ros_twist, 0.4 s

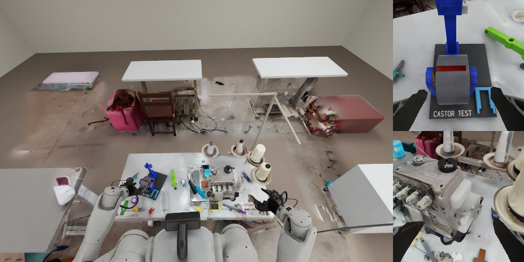R 256 -395 290, 74 35 -57, 40 -91 -3, 82. L 394 324 163, 57 -26 -78, -37 -93 3, 78. Camera -71 -56 1216, 66 -2 -75, -5 -100 -2

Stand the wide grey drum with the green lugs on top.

right_twist: {linear: {x: 0.000, y: 0.000, z: 0.000}, angular: {x: 0.00, y: 0.00, z: 0.00}}
right_gripper: {position: 0.082}
left_twist: {linear: {x: 0.090, y: -0.033, z: -0.061}, angular: {x: 0.12, y: 0.20, z: 0.01}}
left_gripper: {position: 0.078}
